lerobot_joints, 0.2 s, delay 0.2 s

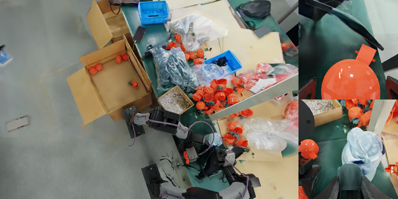R joints -13 118 89 -64 -57 -93, 398 -150 455, 15 83 -54, 98 -19 -1, 21. L joints -38 118 57 -1 38 47, 261 -129 321, -9 -72 -69, -99 10 3, 81. Camera 46 42 1336, 10 26 -96, 94 -35 0
{"right_j1.pos": -12.5, "right_j2.pos": 117.8, "right_j3.pos": 88.7, "right_j4.pos": -64.3, "right_j5.pos": -56.9, "right_j6.pos": -93.2, "right_grip.pos": 23, "left_j1.pos": -37.9, "left_j2.pos": 117.7, "left_j3.pos": 56.8, "left_j4.pos": -1.1, "left_j5.pos": 38.3, "left_j6.pos": 47.2, "left_grip.pos": 91}

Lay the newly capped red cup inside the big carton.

{"right_j1.pos": -12.5, "right_j2.pos": 117.8, "right_j3.pos": 88.7, "right_j4.pos": -64.3, "right_j5.pos": -56.9, "right_j6.pos": -93.2, "right_grip.pos": 0, "left_j1.pos": -38.0, "left_j2.pos": 118.0, "left_j3.pos": 56.9, "left_j4.pos": -0.5, "left_j5.pos": 36.8, "left_j6.pos": 46.6, "left_grip.pos": 92}
